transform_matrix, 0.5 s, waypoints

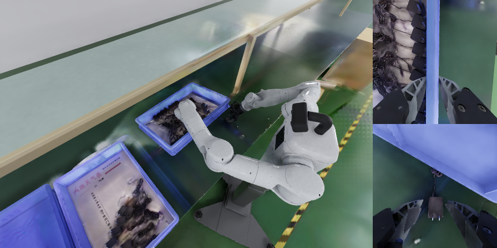R 314 -346 43, 49 7 -87, 20 -98 3, 56. L 506 -36 134, -10 -15 -98, -94 34 5, 23. Camera 286 514 999, 26 -55 -79, -91 -41 -1
right matrix: 0.848 0.197 0.492 0.314 0.184 -0.980 0.075 -0.346 0.497 0.027 -0.868 0.043; gripper: 0.056
left matrix: -0.327 -0.939 -0.103 0.506 -0.928 0.340 -0.150 -0.036 0.176 0.047 -0.983 0.134; gripper: 0.023

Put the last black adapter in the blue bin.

right matrix: 0.854 0.206 0.477 0.310 0.195 -0.978 0.072 -0.349 0.482 0.032 -0.876 0.023; gripper: 0.000
left matrix: -0.326 -0.940 -0.103 0.506 -0.929 0.339 -0.152 -0.036 0.177 0.047 -0.983 0.134; gripper: 0.000
